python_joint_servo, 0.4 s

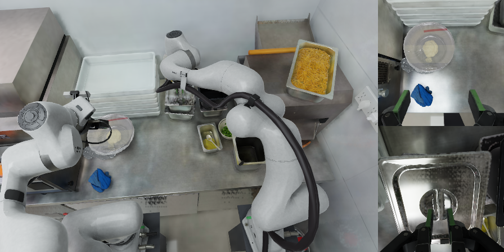R joints 13 44 23 -66 -17 105 43, 661 27 214, -2 -2 -100, -12 -99 2, 25. L joints 6 -62 7 -160 2 126 11, 345 376 395, 47 1 -89, 0 -100 -1, 91. Camera -123 23 1099, 53 -3 -85, -8 -100 -2
right.servo_j([0.220, 0.771, 0.404, -1.149, -0.290, 1.837, 0.754])
right.gripper.move(0.025)
left.servo_j([0.104, -1.086, 0.124, -2.798, 0.041, 2.192, 0.199])
left.gripper.move(0.091)

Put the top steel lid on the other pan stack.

right.servo_j([0.207, 0.766, 0.404, -1.208, -0.292, 1.917, 0.739])
